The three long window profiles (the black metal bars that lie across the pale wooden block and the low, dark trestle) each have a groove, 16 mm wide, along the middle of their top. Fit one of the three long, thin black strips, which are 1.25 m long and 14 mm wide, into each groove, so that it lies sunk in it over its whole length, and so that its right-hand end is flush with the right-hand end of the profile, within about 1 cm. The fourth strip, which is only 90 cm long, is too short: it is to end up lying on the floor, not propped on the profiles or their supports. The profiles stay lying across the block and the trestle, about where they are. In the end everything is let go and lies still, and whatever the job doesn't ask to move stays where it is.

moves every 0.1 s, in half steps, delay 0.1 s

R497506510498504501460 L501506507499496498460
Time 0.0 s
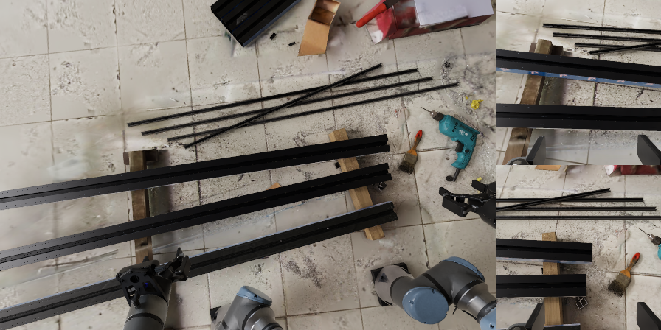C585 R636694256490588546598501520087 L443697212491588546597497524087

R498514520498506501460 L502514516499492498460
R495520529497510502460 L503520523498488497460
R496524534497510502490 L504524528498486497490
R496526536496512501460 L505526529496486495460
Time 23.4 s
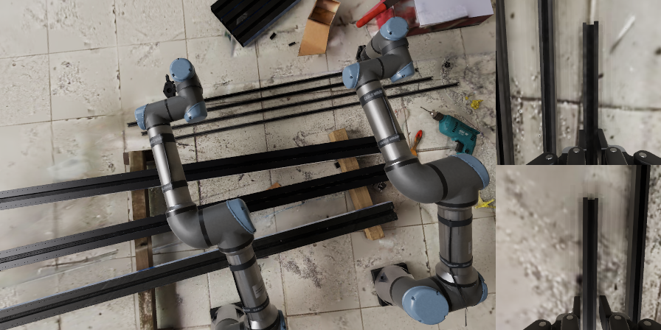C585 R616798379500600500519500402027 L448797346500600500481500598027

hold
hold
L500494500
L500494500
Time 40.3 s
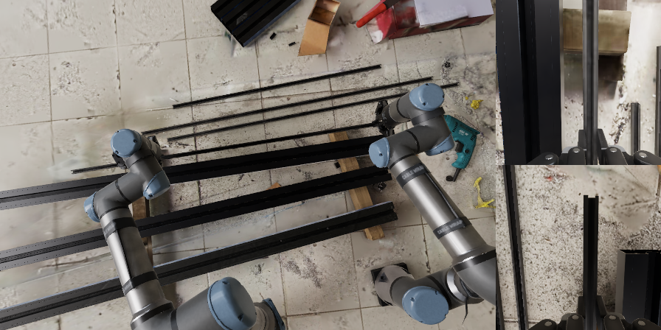C585 R619770314499600499516500401014 L418766283499600499485501599014

R476488460 L475484461
R478488459 L475484461
R478488459 L475484461
R477488457 L473484463
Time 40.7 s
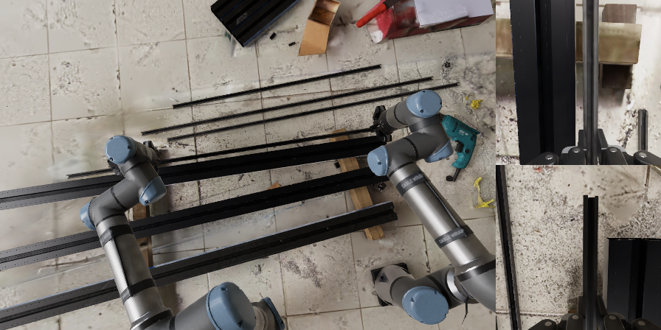C585 R616769308498600500515500401014 L415764278499600499485501599014

R478488459 L473486463
R479488460 L474486464
R479488463 L476486466
R484490470 L481488472501502502490
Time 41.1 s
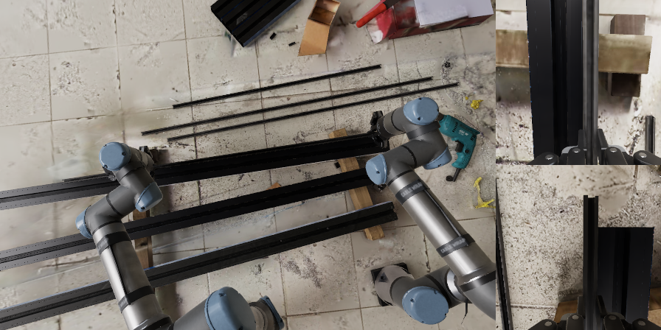C585 R613768303498600500515500401014 L412763273499600499485501599014

R485492471 L482490474
R487494474 L483492478
R487494477 L483492478
R487496477 L484494480
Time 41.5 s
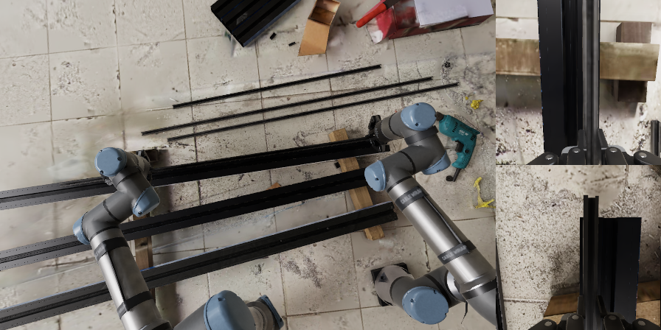C585 R612768300498600500515500401014 L410763270499600499486501599014

R488496479 L485494481
R492496483 L488494484
R493498485 L490496487
R495498487 L490498487
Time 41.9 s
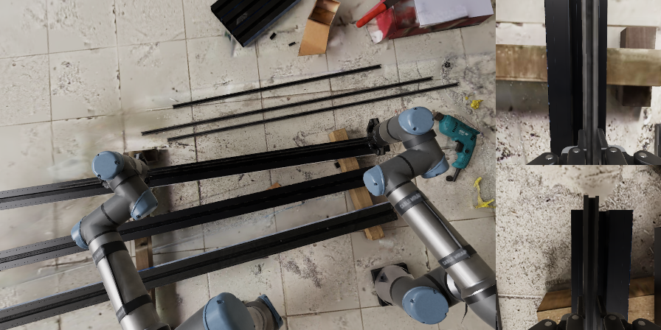C585 R610768297498600500515500401014 L409763268499600499486501599014

R496500488 L491498489
R494500489 L491498489
R495500491 L493498491
R495500491500502500490 L493498491
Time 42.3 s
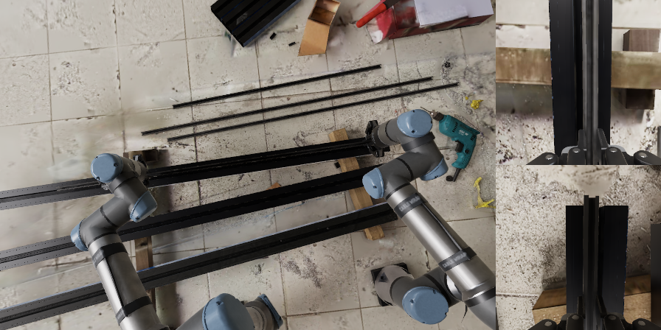C585 R609769296498600500515500401014 L408763267499600499486501599014

R498500494 L495498494
R498500494 L495500494
R499500496 L496500495
R500502497 L498500497
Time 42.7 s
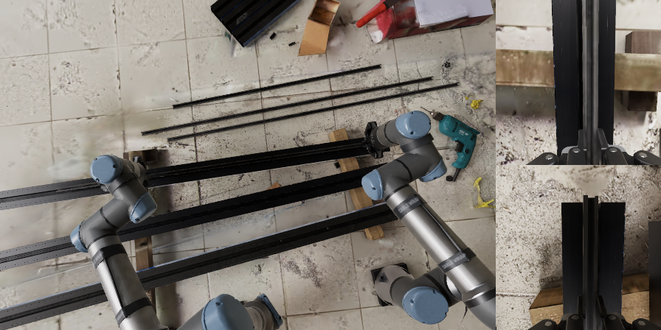C585 R609769295498600499514500401014 L407764266499600499486501599014

R500502497 L498500497
R499502498 L498502497
R499502498 L498502497
R499502498 L498502497
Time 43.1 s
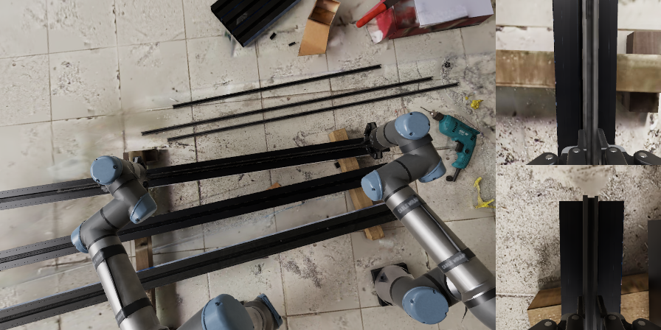C585 R608770295498600499514500401014 L407765265499600499486501599014

R499504498 L498502497
R499504498 L498502497
R500506497 L498504497
R500504497 L498502497
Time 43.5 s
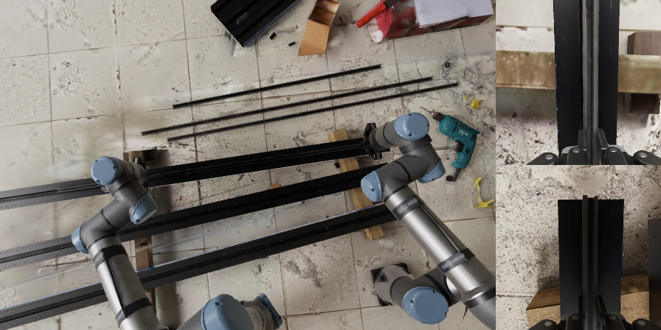C585 R608771294498600499514500401014 L407765265499600499486500599014

R502504499 L499502498
L499502498
hold
hold
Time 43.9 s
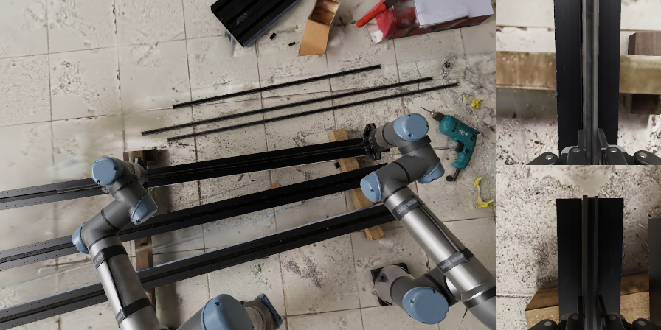C585 R608771294498600499514500401014 L407766265499600500486500599014

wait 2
R502502499 L499500498
R502504499 L499502498
R503506498 L502502499
R503508498500500503490 L502504499500500503490
R503508498
R504506499
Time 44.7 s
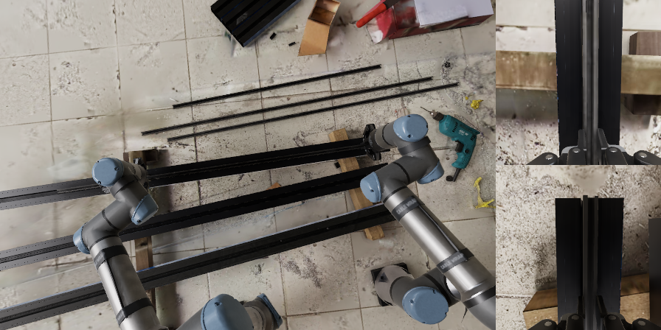C585 R608772294498600500514500401014 L407766265498600499486500599014

R503506500 L500502500
R503506500
R503506500 L500502500
R503506500
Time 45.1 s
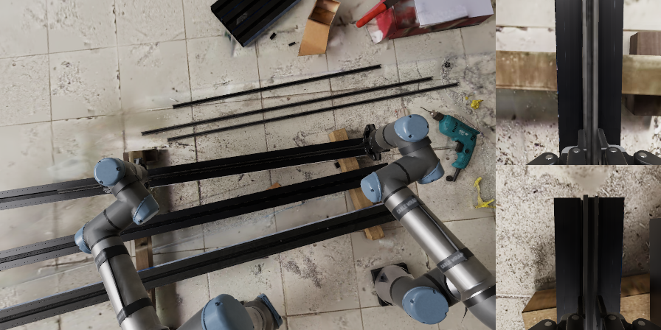C585 R608773294497600499514500401014 L407767265498600499486500599014

R503506500 L500502500
R503506500 L500504500
R502506499
R502508499 L500504500
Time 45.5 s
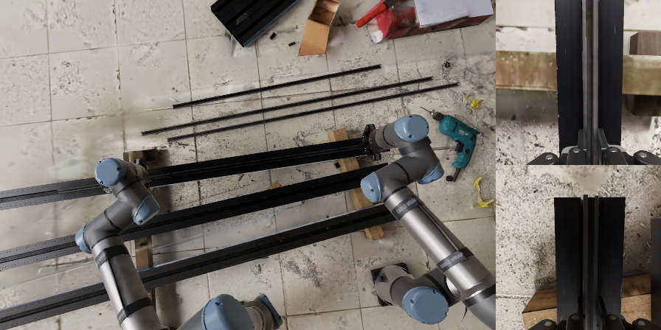C585 R608773294497600500515500401014 L407767264497600499486500599014

R502506499 L500504500
R502506499 L500504500
R503506500 L500506500
R503506500 L500506500
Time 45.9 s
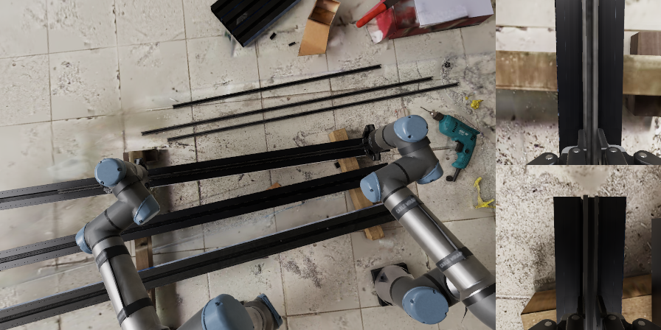C585 R608774294497600500515500401014 L407768264497600500486500599014

R503506500 L498506501
R503504500 L498508501
L498508501
L500508500
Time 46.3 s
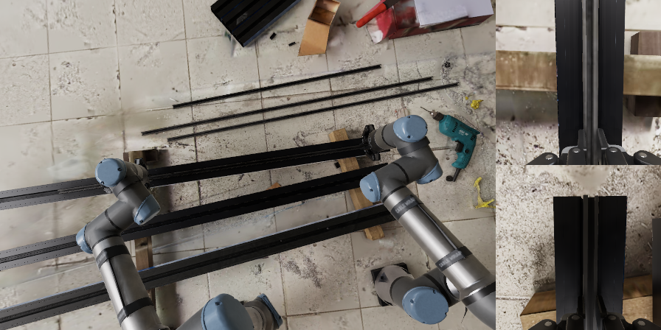C585 R608774294497600499515500401014 L407768264497600499486500599014

R503502500500500497490 L500508500
L500508500
L500510500
L500508500
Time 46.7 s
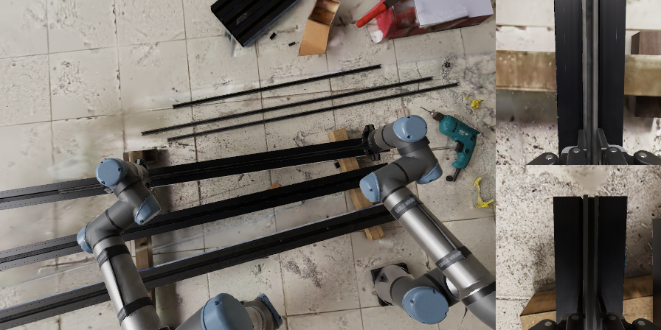C585 R608774294497600500515500401014 L407769265497600500486500599014

L500506500
L500504500
hold
hold
R502500499499500498514 L498502501500500497514
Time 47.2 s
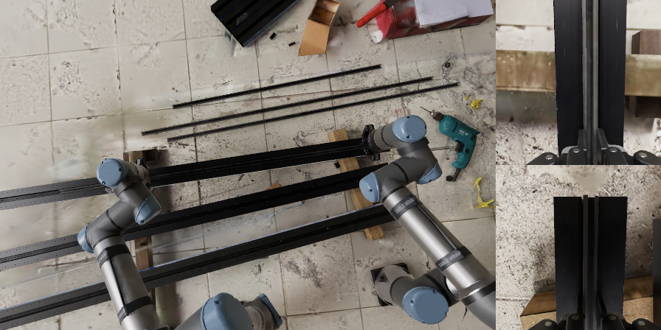C585 R608774294498600500515500401014 L407769265497600500486500599014

R502500499499500498513 L498502501500500497513
R502500499499500498513 L498502501500500497513
R500500500500500500513 L498500501500500497513
R498500501500500500505 L501500502500500500512
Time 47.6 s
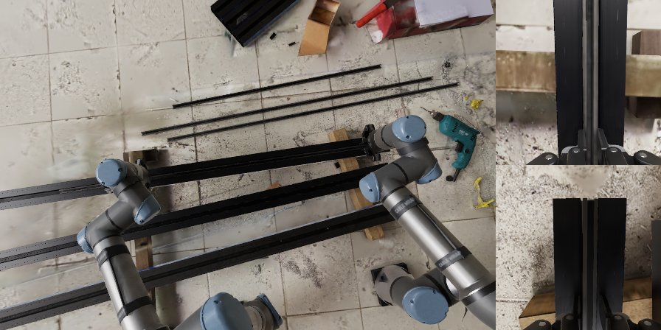C585 R609775294498600499515500401024 L407770264498600500486500599021

hold
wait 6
R500488500 L499490498
R500476500 L499478498
R502476499 L500478497
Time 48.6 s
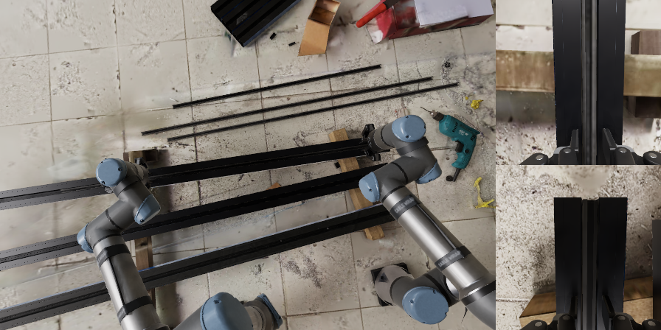C585 R609774294498600499515499401027 L407770265498600499486500599027

R502466499 L500466500
R502462499 L500458500
R502456499 L498454501
R502452499 L498450501
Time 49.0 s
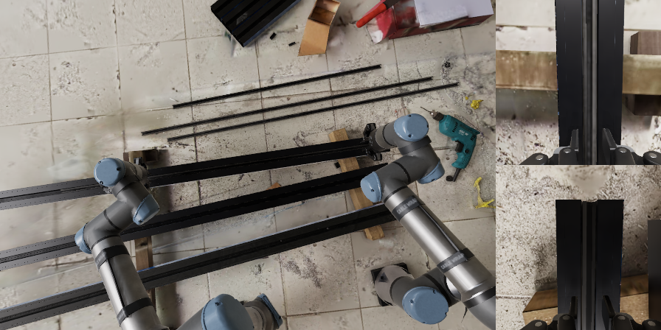C585 R609770294498600499515499401027 L407766265498600499486500599027

R500450500 L498446501
R500454500 L498452501
R500466500 L500462500
R502476499 L500474500
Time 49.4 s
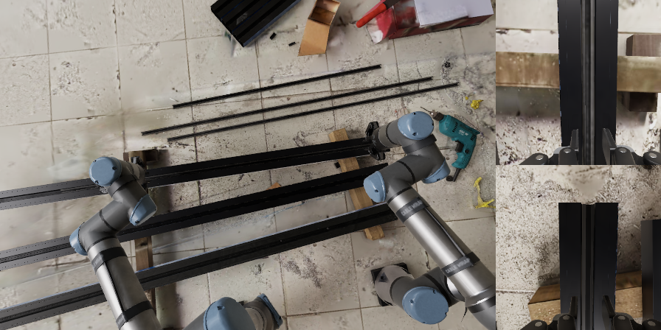C585 R609765294498600499515499401027 L407761265498600499486500599027

R502486499 L500484500
R502492499 L500490500
R502494499 L500492500
L500494500
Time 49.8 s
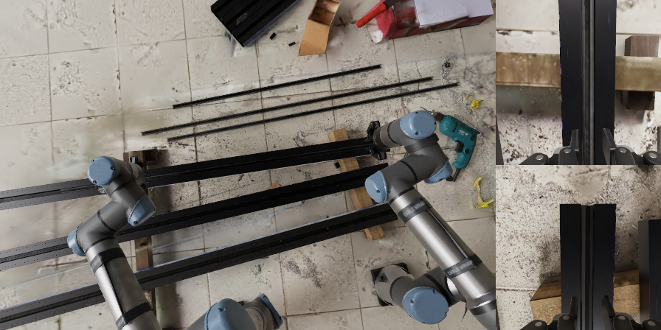C585 R609764294498600499515499401027 L407759265498600499486500599027

hold
hold
hold
hold
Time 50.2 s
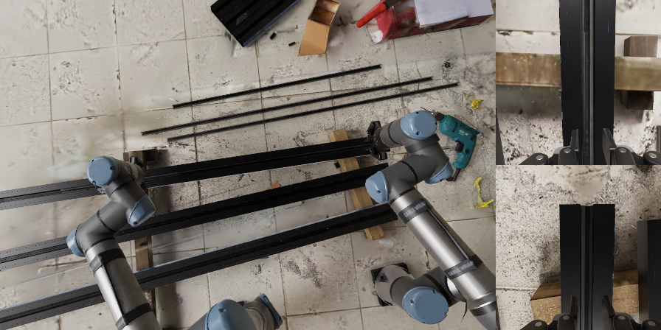C585 R609763294498600499515500401027 L407758265498600500486500599027

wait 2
R503502510
R510502535
R522506577
R539514622
R564522666502498499500
R592534702
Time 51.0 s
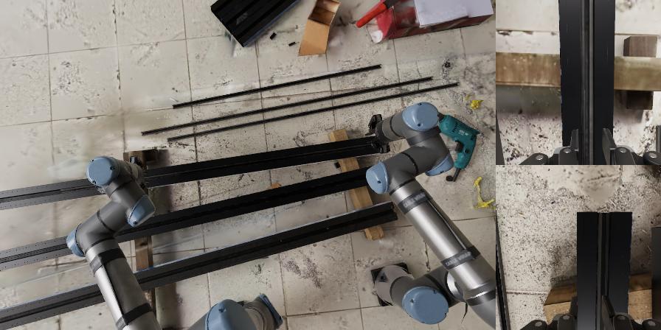C585 R611763302498600500515500401027 L407758265498600500486500599027

R623550729500496497500
R604544682
R629558688
R654574687
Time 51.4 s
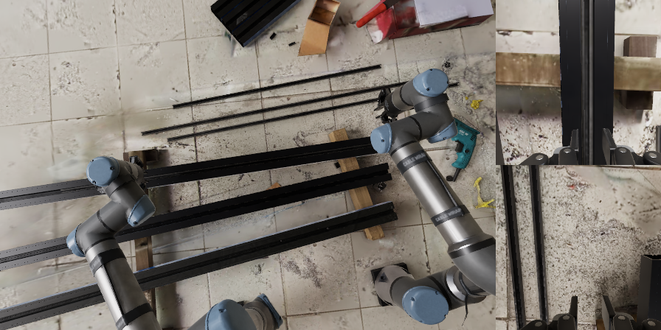C585 R624768329499600500516500401027 L407758265498600500486500599027

R627564647
R653578650500498500500
R670588643499496498500
R687598638
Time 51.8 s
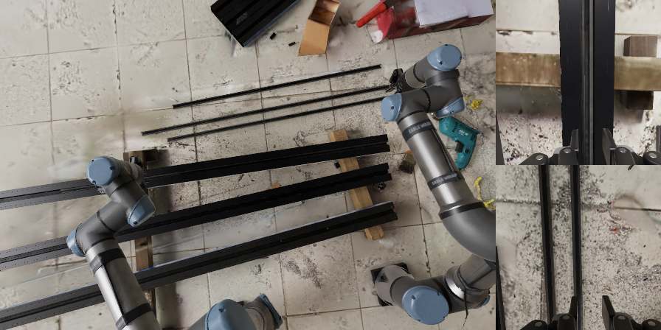C585 R641776348499600500517500401027 L407758265498600500486500599027

R651580605
R647580588
R627572568
R603560551
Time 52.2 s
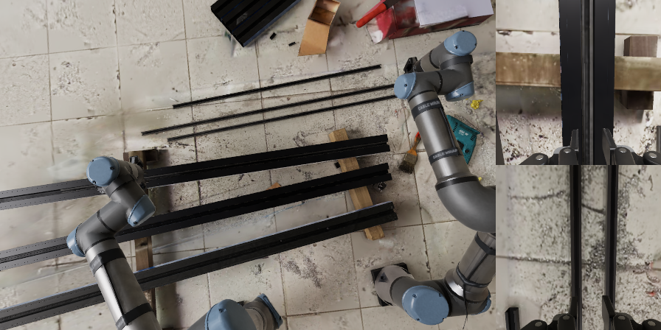C585 R660786361500600500518500402027 L407758265498600500486500599027

R574544533
R545530518
R525518509
R512512503
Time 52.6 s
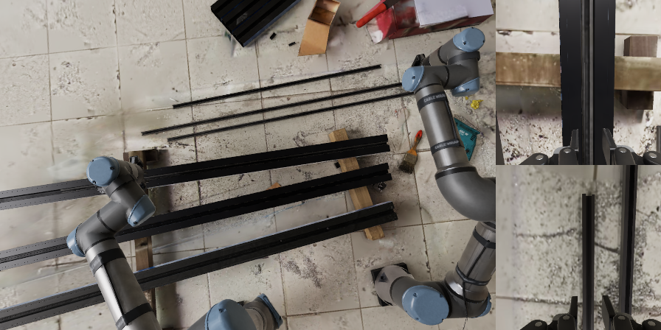C585 R669790365500600500518500402027 L407758265498600500486500599027

R506508501
R503506500
R502506499
hold
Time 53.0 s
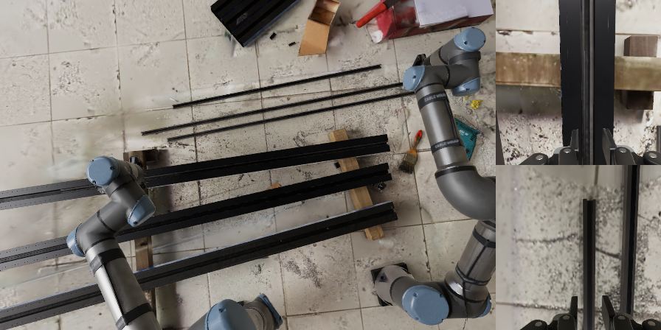C585 R669791366500600500518500402027 L407758265498600500486500599027

hold
hold
L509506521
L535520577502498499500
L582546657
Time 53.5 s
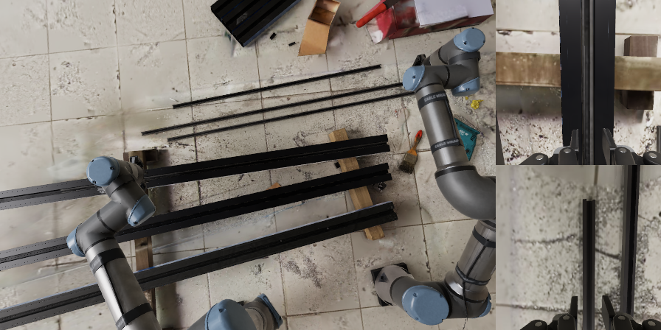C585 R669791366500600499518499402027 L407759265498600500486500599027

L646578736500496497500
L634570707
L691598742
L652576678
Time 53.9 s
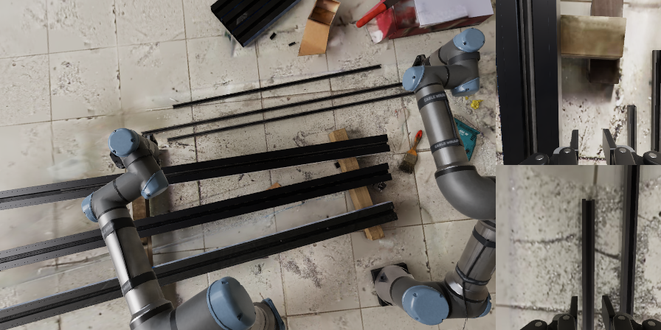C585 R669791365500600499518499402027 L422767290499600500484500599027

L708604701502496499500
L664582648
L710604661
L662580617
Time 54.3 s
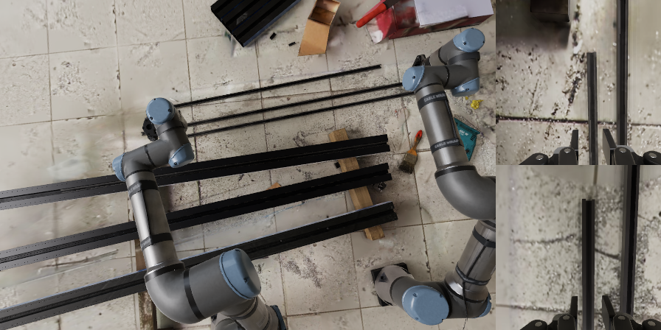C585 R669791365500600499518499402027 L441776310499600500483500599027

L682588616500496497500
L661578592
L621558568
L582538543
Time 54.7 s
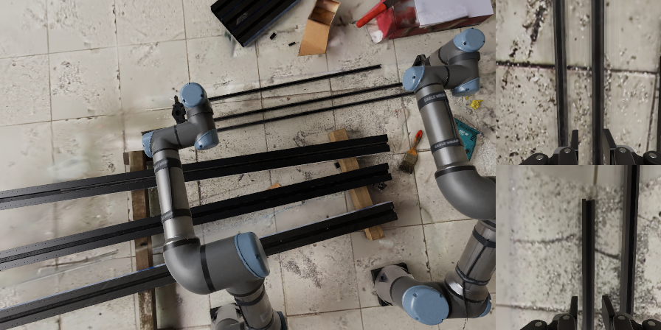C585 R669791365500600499518499402027 L461787324500600500482500598027

L546522523
L524510512
L512504506
L505502503
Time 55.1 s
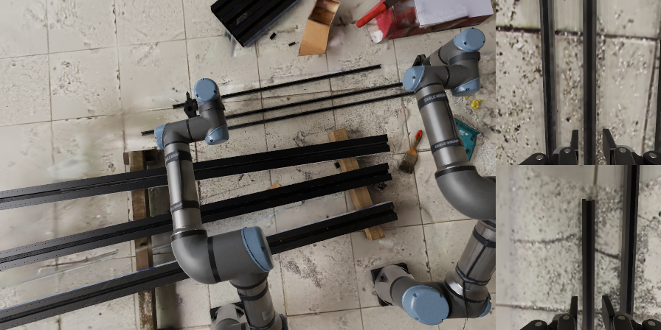C585 R669791365500600499518499402027 L469790328500600500481500598027

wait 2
L496498498
L496498498
L496498498
L496498498
hold
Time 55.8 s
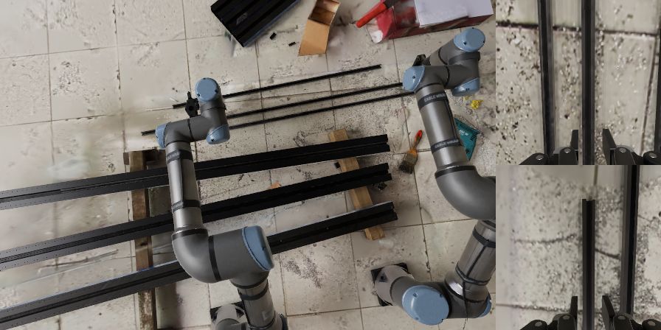C585 R669791365500600499518500402027 L469791328500600500481500598027

hold
hold
hold
hold
